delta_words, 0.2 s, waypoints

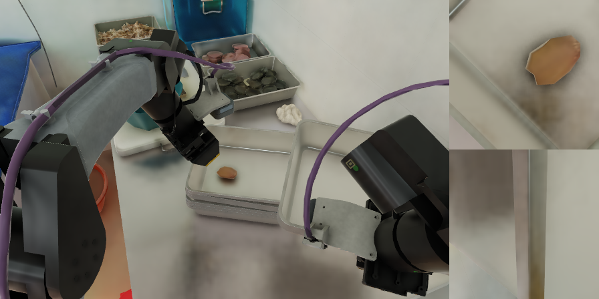R 193 383 192, 5 92 40, 28 -40 88, 8. L -48 427 428, 35 90 25, 58 0 -81, 57. Camera 595, 0 71 70, 100 0 0

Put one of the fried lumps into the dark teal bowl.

R left 2 up 2 away 2 ccw 1 close 8 L left 1 down 2 near 2 tipaway 0 close 1
